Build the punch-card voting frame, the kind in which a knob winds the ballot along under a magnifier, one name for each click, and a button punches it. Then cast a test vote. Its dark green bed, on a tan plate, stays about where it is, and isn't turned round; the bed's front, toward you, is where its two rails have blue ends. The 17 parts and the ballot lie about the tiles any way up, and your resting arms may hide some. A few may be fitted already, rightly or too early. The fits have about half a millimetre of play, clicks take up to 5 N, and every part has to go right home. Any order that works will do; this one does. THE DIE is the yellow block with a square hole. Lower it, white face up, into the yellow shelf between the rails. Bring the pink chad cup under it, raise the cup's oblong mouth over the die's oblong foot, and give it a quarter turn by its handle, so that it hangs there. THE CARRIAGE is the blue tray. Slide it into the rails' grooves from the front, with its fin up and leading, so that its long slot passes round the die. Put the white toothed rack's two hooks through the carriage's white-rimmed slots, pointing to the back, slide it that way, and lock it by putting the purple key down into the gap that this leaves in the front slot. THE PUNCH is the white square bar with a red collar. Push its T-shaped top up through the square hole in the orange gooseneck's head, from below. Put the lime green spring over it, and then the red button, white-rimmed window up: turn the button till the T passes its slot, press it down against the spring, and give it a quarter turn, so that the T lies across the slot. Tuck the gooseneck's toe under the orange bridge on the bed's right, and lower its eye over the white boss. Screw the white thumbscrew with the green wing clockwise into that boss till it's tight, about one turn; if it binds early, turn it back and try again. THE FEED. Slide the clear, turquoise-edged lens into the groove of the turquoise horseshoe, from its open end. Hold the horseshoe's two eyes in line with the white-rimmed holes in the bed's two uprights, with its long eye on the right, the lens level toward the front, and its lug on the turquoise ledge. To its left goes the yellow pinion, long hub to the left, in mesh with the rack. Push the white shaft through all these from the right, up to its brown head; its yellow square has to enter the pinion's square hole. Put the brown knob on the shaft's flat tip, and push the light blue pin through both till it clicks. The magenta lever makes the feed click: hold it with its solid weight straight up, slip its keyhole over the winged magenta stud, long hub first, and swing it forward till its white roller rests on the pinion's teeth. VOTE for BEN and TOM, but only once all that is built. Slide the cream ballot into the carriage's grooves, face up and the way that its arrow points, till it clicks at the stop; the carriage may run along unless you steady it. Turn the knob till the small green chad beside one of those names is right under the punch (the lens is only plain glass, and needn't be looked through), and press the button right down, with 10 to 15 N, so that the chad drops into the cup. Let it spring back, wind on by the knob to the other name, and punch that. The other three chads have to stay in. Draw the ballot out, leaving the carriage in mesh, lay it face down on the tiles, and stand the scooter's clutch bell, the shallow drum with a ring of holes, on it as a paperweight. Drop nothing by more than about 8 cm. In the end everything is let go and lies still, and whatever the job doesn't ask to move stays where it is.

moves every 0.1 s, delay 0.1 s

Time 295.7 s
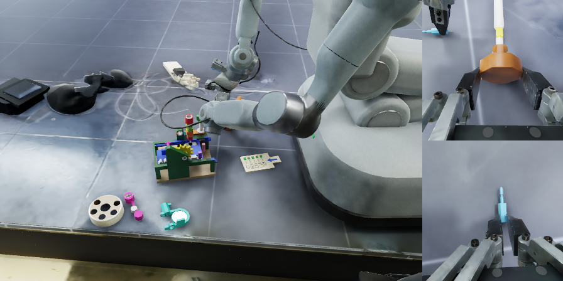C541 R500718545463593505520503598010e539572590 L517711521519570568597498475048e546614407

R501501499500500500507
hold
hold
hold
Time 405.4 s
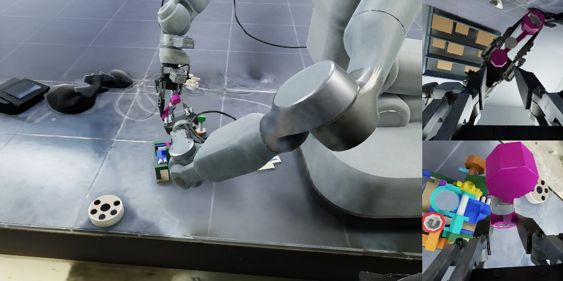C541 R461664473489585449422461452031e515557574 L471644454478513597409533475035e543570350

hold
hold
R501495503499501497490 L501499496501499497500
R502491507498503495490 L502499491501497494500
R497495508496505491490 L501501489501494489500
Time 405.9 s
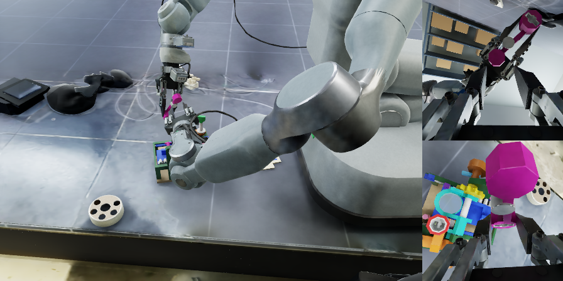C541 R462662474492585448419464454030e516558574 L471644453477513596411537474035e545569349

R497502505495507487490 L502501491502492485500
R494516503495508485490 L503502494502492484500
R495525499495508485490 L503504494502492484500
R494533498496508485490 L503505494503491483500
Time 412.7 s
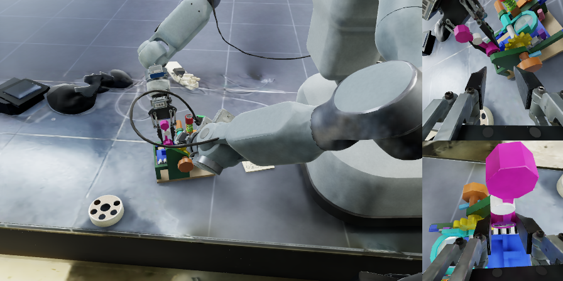C541 R464684459518571432402505479030e512579549 L480664436464564568581558488035e560564340

R501500494
R501500497
hold
hold
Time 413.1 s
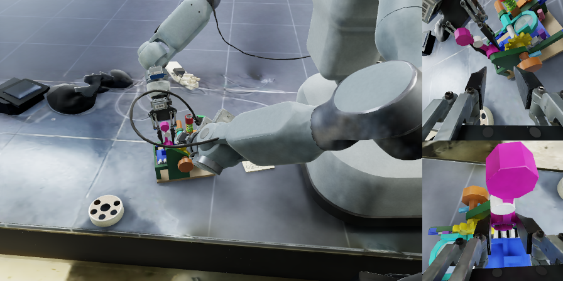C541 R464684458518571432402504479030e512580548 L480664436464564568581558488035e560563339

hold
L502496497499499498500
L503491493499497495500
L499486496498494490500
L495484502497492486500
L489481512497492485500
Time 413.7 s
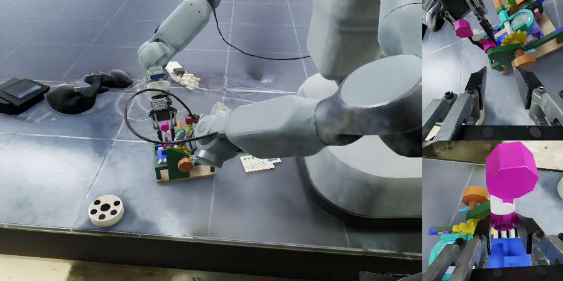C541 R464684458518571432402504479030e512580549 L479660435470573561591541495035e558561340

L486482518497493485500
L482482523497493486506
L479485522497492486506
L479488521497492486506
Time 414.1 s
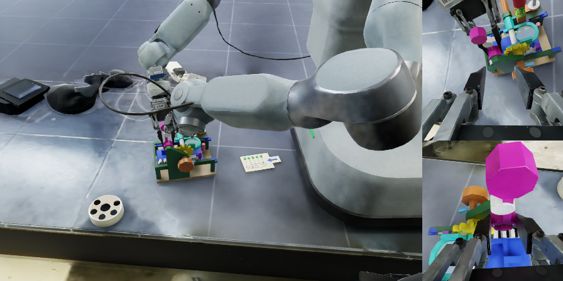C541 R464684458518571432402504479030e512580549 L474654443480580556597522504039e549562344

L481492517497492487500
L486494512498494491500
L489499509498495492500
L492502508498495491500
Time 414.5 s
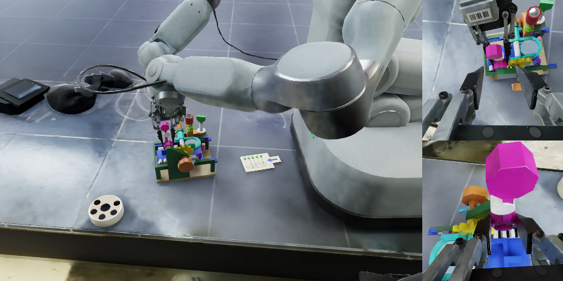C541 R464684458518571432402504479030e512580549 L468651449488585551599506513042e538564351

L493502509498495492500
L494502505498496494500
L496502505499498495500
L497504503499498496500
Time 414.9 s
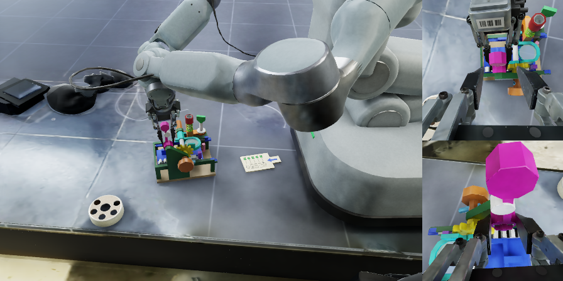C541 R464684458518571432402504479030e512580549 L465652453494587549598496518042e532565356

L498505503499498497500
L499506504499498497500
L500505503
L501503501
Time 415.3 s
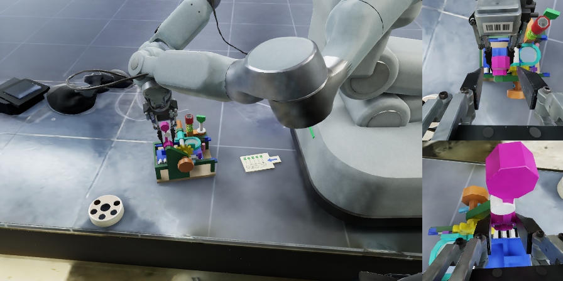C541 R464684458518571432402504479030e512580549 L464654455496588548598494520042e530565358

L502501499e498494500
L502501499e498494500
hold
hold
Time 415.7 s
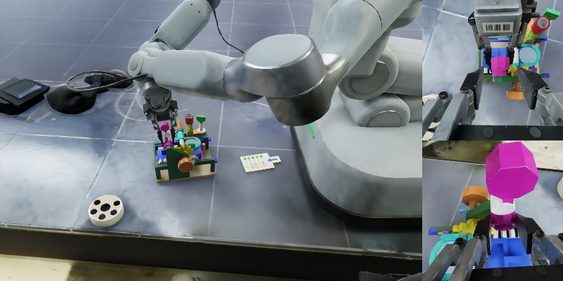C541 R464684458518571432402504479030e512580549 L465654454496588548598494520042e530565359

hold
hold
hold
hold
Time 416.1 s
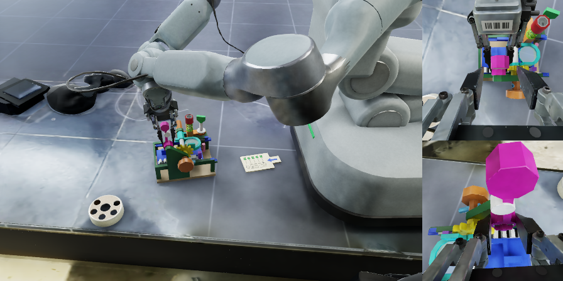C541 R464684458518571432402504479030e512580549 L465654454496588548598493520042e530565359

hold
hold
L500505503
L500510506
L501513507
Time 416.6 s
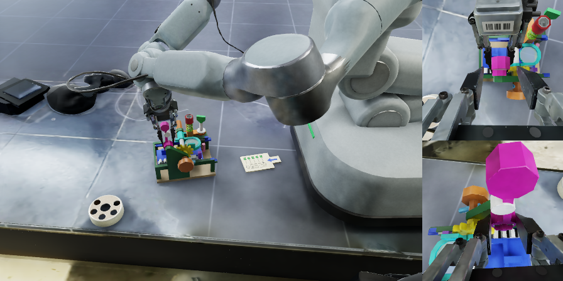C541 R464684458518571432402504479030e512580549 L465655456496588548598494520042e529565359

L500512505
L499509503
L499506502e495495503
L499506502e494494503
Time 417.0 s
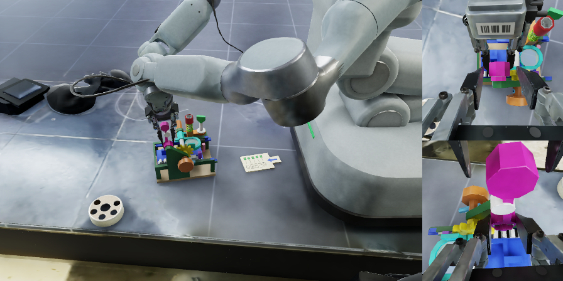C541 R464684458518571432402504479030e512580549 L465659458496587549598493520042e528566361

L499506501
L499507502
L499507503
L500505502500500499491
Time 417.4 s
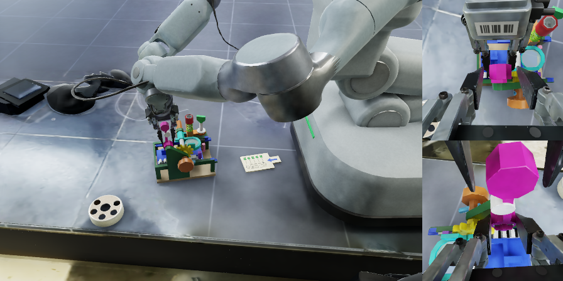C541 R464684458518571432402504479030e512580549 L465661459496588548598494520042e527566362

L500503500500500499491
L500502500500500500493
hold
hold
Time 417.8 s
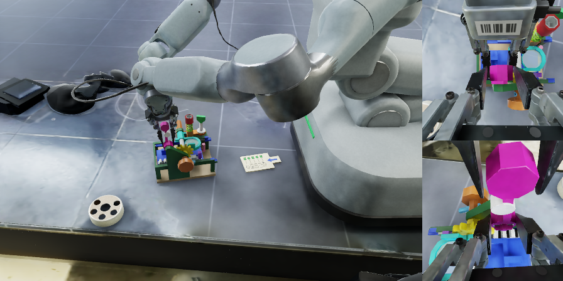C541 R464684458518571432402504479030e512580549 L464662459496588548598493520033e526566363

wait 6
R500500500500501500514
R500500500500501500508 L500500500
R500500500500500500507
R497501503
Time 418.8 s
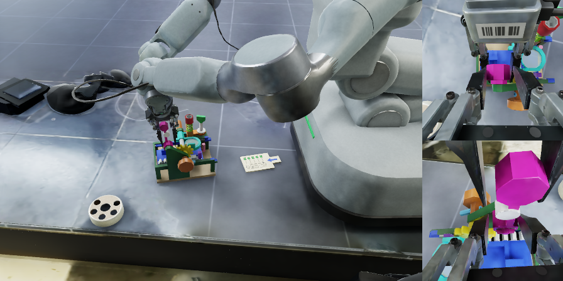C541 R465684457518571432402505479038e512579549 L465662459496588548598493520033e526566363

R496498507
R497494509
R496487514 L504500500499500506500
R496483515 L508500501498500513500e512495485
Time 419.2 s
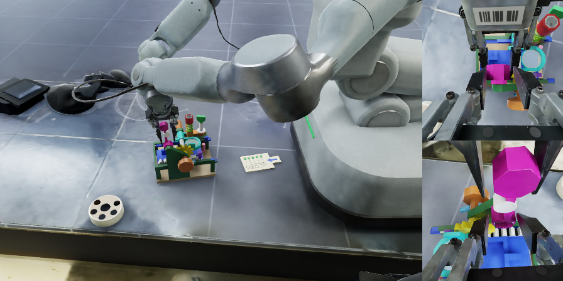C541 R464681462518571432402505479038e512577553 L464662458489588547598501521033e529566361

R494481517 L516500504498500515500e515497483
R495481516 L518500506497501516500
R497489509 L518501505497501517500
R499496502 L519502505497501517500
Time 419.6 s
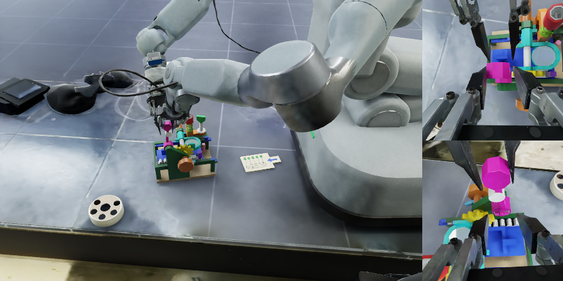C541 R462676467518571432402504479038e512574557 L468663459469585543595524520033e534567356

L519504504497501516500
L517505505498501516500
L516507503497500516500
L516508502497500516500e507512501
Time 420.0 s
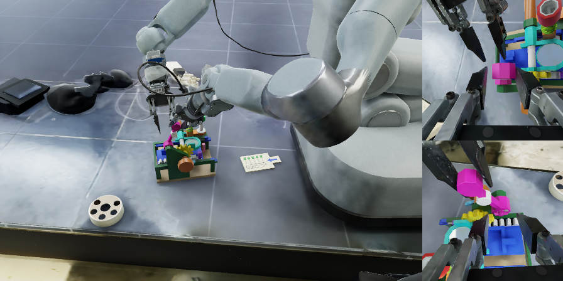C541 R462675466518571432402504479038e512574557 L473665460448576538585549518033e540572354

L515509503497501516500e505514504
L514509503497501516500
L513511502497500516500
L511512501496500516500
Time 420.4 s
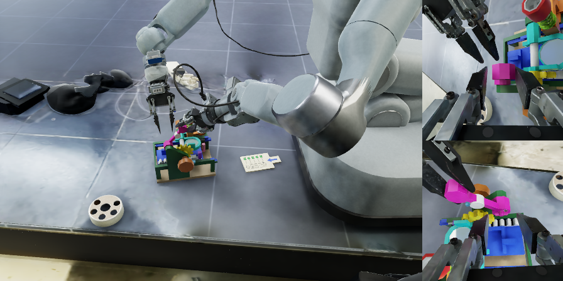C541 R462675466518571432402504479038e512574557 L478668462430561536569571515033e543580356

L510514499496500516500
L508514498496499517500
L508516497496499517500
L507516497496500517500
